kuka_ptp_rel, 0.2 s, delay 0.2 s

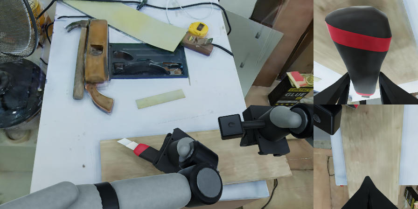R joints -49 63 -57 -111 -1 32 -65, 434 -212 147, 1 18 -98, 100 0 1, 0. L joints -54 5 -86 -82 -45 50 -82, 437 -30 62, 19 31 -93, -85 52 0, 38. Camera 240 59 713, 47 -12 -87, -8 -99 9

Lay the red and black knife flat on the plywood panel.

L: PTP_REL {A1 0.10, A2 -1.68, A3 -1.11, A4 2.12, A5 2.19, A6 0.92, A7 1.38}
L: GRIP(0.0)
